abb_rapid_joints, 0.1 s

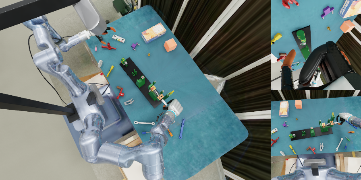R joints 73 -47 -8 -104 149 -23 -182, 432 -226 161, -21 68 -70, 98 13 -17, 19, tips -35 95 111, -58 113 138, -43 77 79, -57 76 66, -73 78 56. L joints -5 -63 -4 -100 85 86 1, 331 386 200, 46 -63 -63, 87 16 47, 101, tips 20 67 139, 30 160 140, 30 83 80, 44 81 69, 59 84 56. Camera 197 -224 1051, 12 20 -97, 87 -50 0
T_ROB_R: MoveAbsJ [72.9,-46.7,-7.9,-104.2,148.9,-23.1,-181.9], vmax, fine, tool0;
T_ROB_R: g_MoveTo 19.4;
T_ROB_R: Set_thumb [-34.8,95.3,111.5];
T_ROB_R: Set_index [-57.8,112.9,138.3];
T_ROB_R: Set_middle [-42.6,77.1,78.7];
T_ROB_R: Set_ring [-56.9,76.2,66.1];
T_ROB_R: Set_little [-72.6,78.1,56.4];
T_ROB_L: MoveAbsJ [-5.0,-62.6,-3.9,-100.4,85.0,85.7,1.3], vmax, fine, tool0;
T_ROB_L: g_MoveTo 100.8;
T_ROB_L: Set_thumb [19.5,67.5,139.4];
T_ROB_L: Set_index [30.3,160.1,140.3];
T_ROB_L: Set_middle [30.0,83.5,79.7];
T_ROB_L: Set_ring [44.4,81.4,69.2];
T_ROB_L: Set_little [58.5,84.3,56.3];

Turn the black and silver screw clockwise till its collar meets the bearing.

T_ROB_R: MoveAbsJ [66.6,-50.0,-8.3,-110.9,145.1,-42.4,-185.8], vmax, fine, tool0;
T_ROB_R: g_MoveTo 24.7;
T_ROB_R: Set_thumb [-34.4,95.7,110.8];
T_ROB_R: Set_index [-57.7,112.0,137.9];
T_ROB_L: g_MoveTo 101.0;
T_ROB_L: Set_index [30.3,160.3,140.2];
